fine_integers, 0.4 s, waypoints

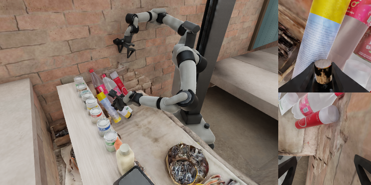R 397 -150 405, 28 -1 -96, 62 -76 19, 90. L 489 93 142, 67 -53 -52, -44 -85 28, 25. Camera 393 884 770, -8 -82 -56, -99 10 0
39713,-15045,40524,28254,10429,3945,8958,48930,9262,14219,23630,-3871,11735,2501

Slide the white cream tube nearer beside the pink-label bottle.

40117,-10567,35552,25543,14972,2360,8958,45866,11577,18471,23793,-4087,11590,0
